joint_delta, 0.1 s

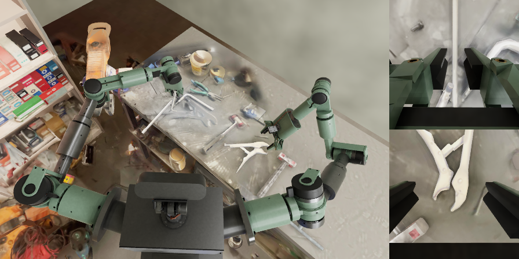R joints 144 -42 -91 -102 101 130 -42, 350 -382 82, -7 33 -94, 97 23 0, 73. L joints -10 86 7 -52 -94 73 -57, 649 63 23, 26 -4 -97, -13 -99 1, 21. Camera -161 -46 1072, 49 0 -87, 3 -100 2

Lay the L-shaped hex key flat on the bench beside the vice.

R500500500500500500500502 L504501502499503496498499
